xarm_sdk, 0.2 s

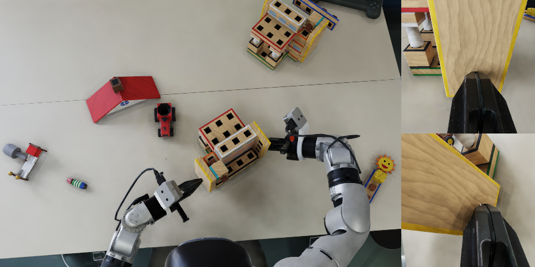R 328 -166 49, 28 83 -48, 56 -55 -61, 0. L 241 5 56, 47 -87 -15, -88 -48 0, 0. Camera 69 12 950, 31 -2 -95, -8 -100 0
right.set_servo_cartesian([327.6, -165.7, 49.1, -128.1, -38.6, 7.2])
right.set_gripper_position(0)
left.set_servo_cartesian([241.1, 5.2, 55.6, -178.3, -81.4, -63.1])
left.set_gripper_position(0)

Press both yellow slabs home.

right.set_servo_cartesian([320.9, -147.2, 52.6, -123.7, -38.5, 6.9])
left.set_servo_cartesian([243.0, -2.6, 60.4, -176.1, -82.2, -65.7])
